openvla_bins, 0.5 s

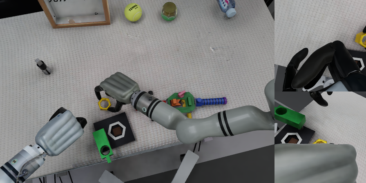R -104 39 742, -58 63 52, -69 -72 9, 37, tips -18 94 114, -33 125 135, -29 87 77, -41 86 60, -60 81 54. L -203 96 664, -12 10 99, 88 -46 15, 49, tips 20 89 120, 42 128 141, 36 84 80, 49 85 63, 64 81 53. Camera 770, 0 -32 -95

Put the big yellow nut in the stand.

148 165 109 140 115 122 0 128 128 128 128 128 128 128 128 128 128 128 128 128 128 128 121 128 121 128 128 127 142 128 128 128 128 128 128 128 128 128 128 128 128 128 128 128
